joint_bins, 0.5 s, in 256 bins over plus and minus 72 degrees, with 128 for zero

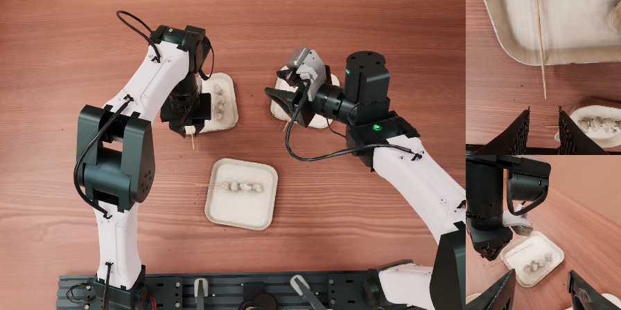R joints 15 86 50 8 -39 -17, 379 -49 218, 52 77 -36, 83 -56 -2, 43. L joints -17 127 103 -81 4 -18, 342 132 74, -28 -1 -96, 2 -100 0, 27. Camera 19 28 894, 31 1 -95, -2 -100 -2

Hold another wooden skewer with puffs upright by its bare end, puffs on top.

128 128 128 128 128 128 123 122 114 111 134 125 159 77
